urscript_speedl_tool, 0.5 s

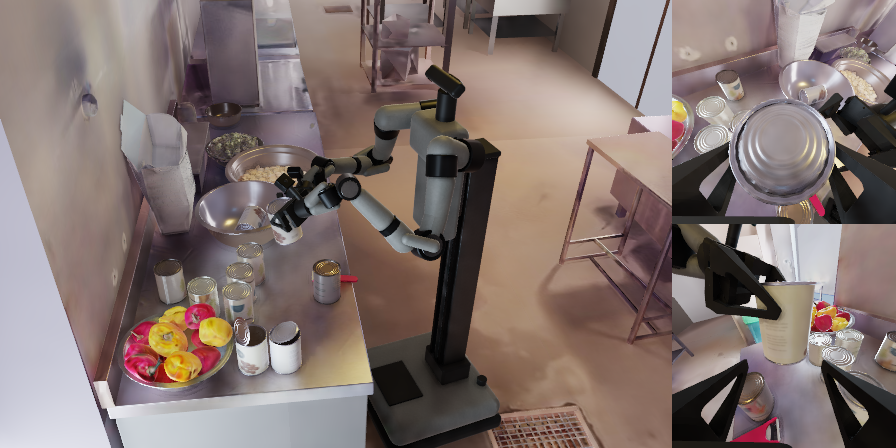R -129 1027 1563, -21 11 -97, -96 16 23, 89. L -155 978 1484, -66 55 52, 53 -14 83, 86. Camera 1280, 0 56 83, 100 0 0

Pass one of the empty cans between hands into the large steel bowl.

speedl(in_tool([0.008, 0.001, 0.090, 0.00, 0.00, 0.00]), a=5) # right
rq_move(0) # right
speedl(in_tool([-0.001, 0.000, 0.001, 0.00, 0.00, 0.00]), a=5) # left
rq_move(29) # left
